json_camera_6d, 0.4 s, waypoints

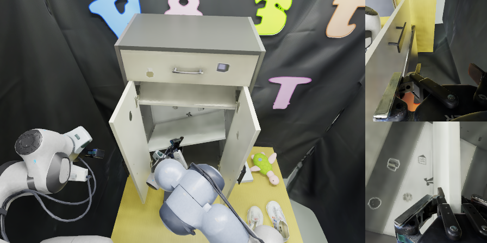R -4 111 1201, 45 -62 64, 33 78 53, 16. L -389 143 837, 3 26 96, -100 -4 4, 87. Camera 1354, 0 -70 -72
{"right": {"position": [-0.004, 0.111, 1.201], "rotation": [0.831, 0.023, -0.555, 0.332, 0.781, 0.530], "gripper": 0.016}, "left": {"position": [-0.389, 0.143, 0.837], "rotation": [-0.045, 0.964, -0.263, -0.999, -0.037, 0.037], "gripper": 0.087}}

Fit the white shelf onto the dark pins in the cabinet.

{"right": {"position": [0.003, 0.142, 1.231], "rotation": [0.888, 0.165, -0.428, 0.165, 0.757, 0.633], "gripper": 0.000}, "left": {"position": [-0.389, 0.143, 0.837], "rotation": [-0.045, 0.964, -0.263, -0.999, -0.037, 0.036], "gripper": 0.087}}
